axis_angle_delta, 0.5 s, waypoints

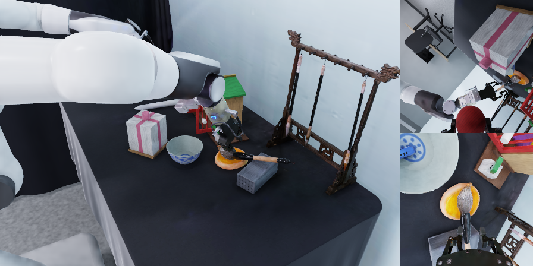R 614 -163 91, 48 17 -86, 77 39 51, 33. L 467 84 240, 1 -97 -25, 73 18 -66, 56. Camera 178 -813 621, 38 75 -54, 90 -45 0

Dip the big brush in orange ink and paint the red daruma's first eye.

right position: 0.4 -3.2 0.2; rotation: -0.31 0.02 0.95 4.9; gripper: 3.4
left position: 2.0 -2.4 -1.4; rotation: 0.87 -0.32 -0.38 15.2; gripper: 4.6
